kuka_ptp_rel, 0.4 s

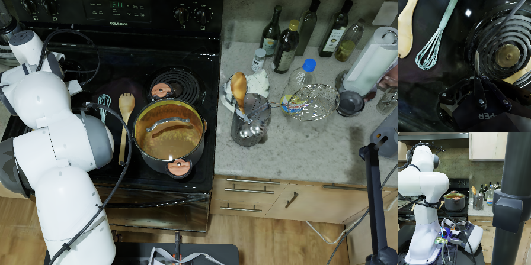R joints 16 52 11 -77 -12 125 -4, 659 299 35, -5 -2 -100, -54 84 1, 2. Camera 16 -182 1098, 45 0 -89, 0 -100 0

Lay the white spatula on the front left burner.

PTP_REL {A1 -0.02, A2 -0.10, A3 0.00, A4 -0.12, A5 0.04, A6 0.00, A7 -0.02}
GRIP(0.0)
